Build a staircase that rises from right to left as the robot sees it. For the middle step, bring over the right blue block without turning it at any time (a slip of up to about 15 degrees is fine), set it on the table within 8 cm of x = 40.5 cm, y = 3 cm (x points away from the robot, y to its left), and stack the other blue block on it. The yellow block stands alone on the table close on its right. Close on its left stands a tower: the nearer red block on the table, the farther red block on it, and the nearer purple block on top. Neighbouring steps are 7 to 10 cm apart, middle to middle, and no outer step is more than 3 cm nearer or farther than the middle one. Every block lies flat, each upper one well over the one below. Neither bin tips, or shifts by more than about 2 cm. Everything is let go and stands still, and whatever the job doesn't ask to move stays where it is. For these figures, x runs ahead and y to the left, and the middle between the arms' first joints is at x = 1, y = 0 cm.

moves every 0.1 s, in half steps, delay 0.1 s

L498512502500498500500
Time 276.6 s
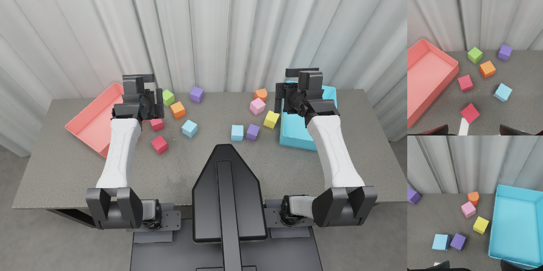C560 R572680383500565576600501499073 L447683379499569573600501501073

L498522504498496500500
L494564504494486500500
L490610501488476499500
L484658497478460497500
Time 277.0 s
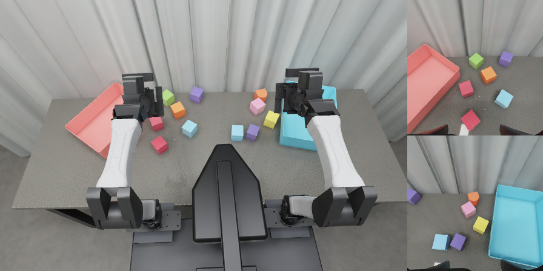C560 R572680383500565576600501499073 L447684383497565576600501504073

L484678495472450494500
L480688497469440490500
L478690493469434488500
L479684491473434488500
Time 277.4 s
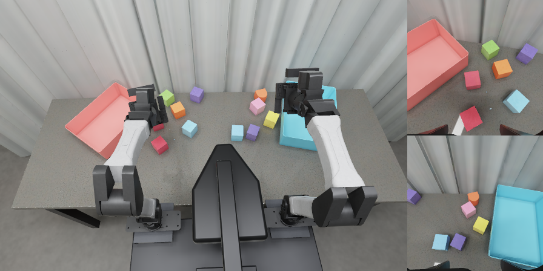C560 R572680383500565576600501499073 L444707386482571568596499526073

L481682489475434486500
L483672483479444489500
L485662481481452489500
L490626473484466493500
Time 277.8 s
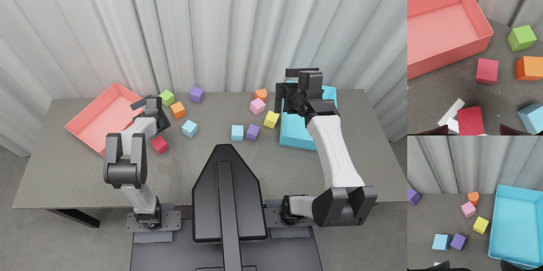C560 R572680383500565576600501499073 L441731389469578554585496553073

L494594470486476495500
L496560470488486497500
L496544472490492499500
L496538470490494499500
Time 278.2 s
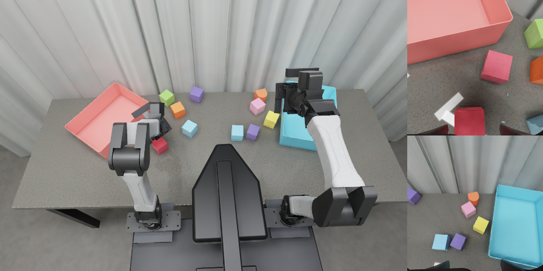C560 R572680383500565576600501499073 L441741389466580550578495562073

L498538468488496499500
L498540466488496501500
L498538468488496501500
L498534472490498501500
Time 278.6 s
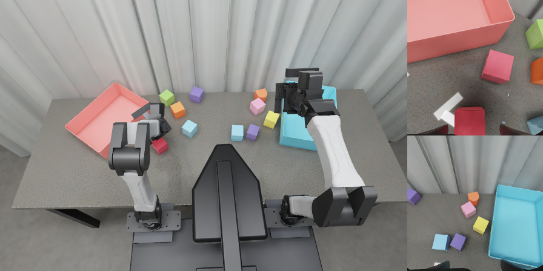C560 R572680383500565576600501499073 L441742388466580549577495563073

L497520484494498500500
L498506494
hold
hold
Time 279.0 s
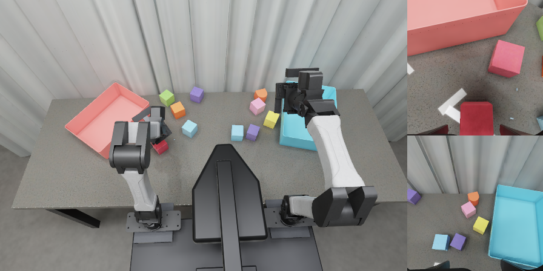C560 R572680383500565576600501499073 L441746385465582545577498564073

hold
L500508502
L502514502498500500500
L502538502
L502556504494502500500
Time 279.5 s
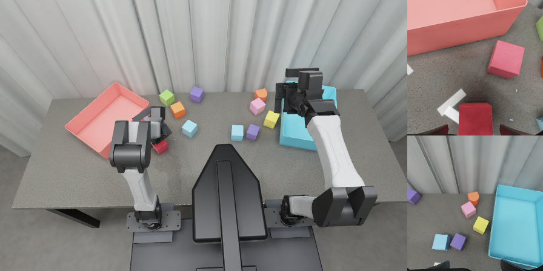C560 R572680383500565576600501499073 L441747386465582546577497564073

L502566502494502500500
L502568496492502499500
L502550496494502500500
L500536496
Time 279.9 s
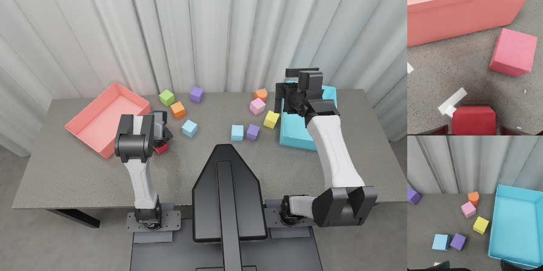C560 R572680383500565576600501499073 L441758386465583543577499564073

L500516500498500500460
L502506500498502500460
L502500500500502500471
L500500502500502500484
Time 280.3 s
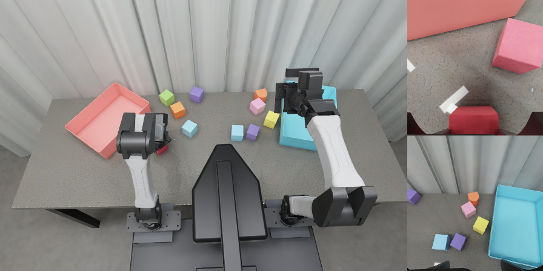C560 R572680383500565576600501499073 L441761386465583542577500564046

L500500502500500500485
L500500500498502500485
R494510504500496500500 L501480508504502500490
R488520505498492500500 L501460516508502501490
R469554512494476500500 L507434515510510501490
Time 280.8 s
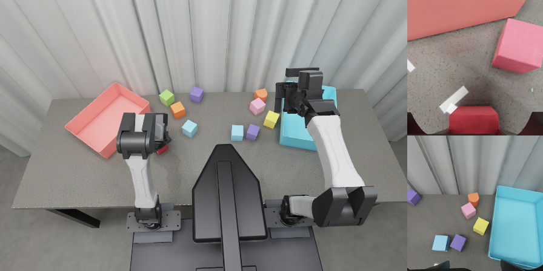C560 R572679383500564577600501499073 L441761386465584542577500564046

R447590516488460499500 L511410515510518499490
R429632517478440497500 L533400522514536499490
R419660515468426494500 L553408524514550499490
R417664513467414490500 L569434515510560501490
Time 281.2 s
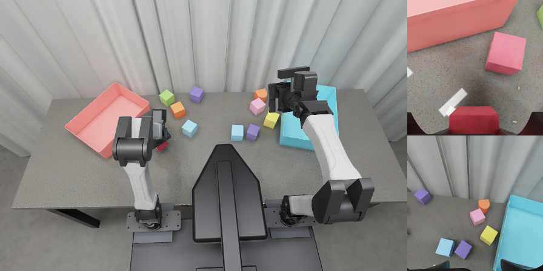C560 R566685389487562577598500517073 L442751387468582548582498558046

R417652509471408490500 L580454505506566502490
R417642507477404488500 L580466505506568502490
R419630509483402489500 L580466509508570503490
R419618517489402489500 L579466511510570503490
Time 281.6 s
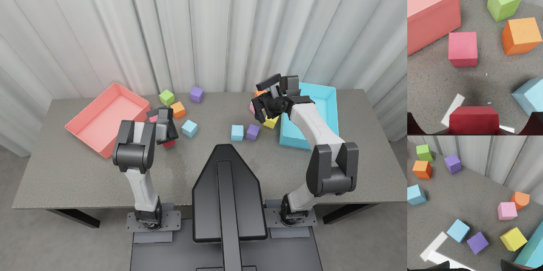C560 R555708393462574555582500557073 L453747388484581556595498531046

R422606523495402488500 L580468509512570503490
R422608525499404488500 L584482506510570503490
R424618523499406486500 L586494500506570504490
R433622520499418488500 L582508499504562504490
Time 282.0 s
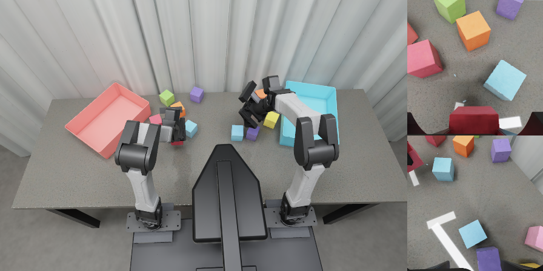C560 R543724398447580528547500588073 L465746389502579561600499498046

R439624518501428488500 L578524499504556504490
R459598507503450492500 L552530499502540502490
R476574498500466496500 L530524500500526502490
R488546495498482498500 L514510501500516500490
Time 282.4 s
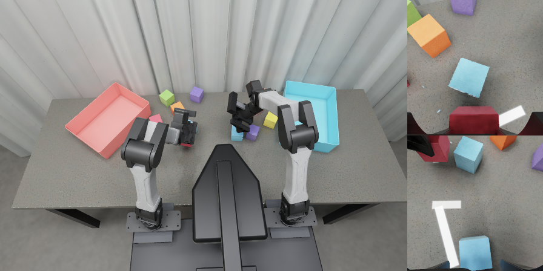C560 R535740401445583511516498599073 L475750389516579560597500474046

R492532497498490500500 L510502503502510500490
R492526493496494500500 L510496505502508500490
R495528492494494500500 L508496503502506500490
R495528490494496500500 L508498503502506500490
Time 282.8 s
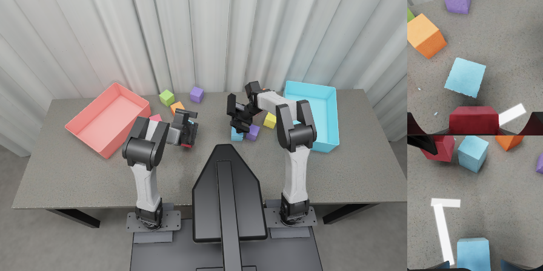C560 R535741402445583510512496599073 L476751389517579559596500471046

R495528490494496500500 L508498503502506500490
R495526486492498499500 L506498502
R495518490 L506498500
R497508492 L504498500
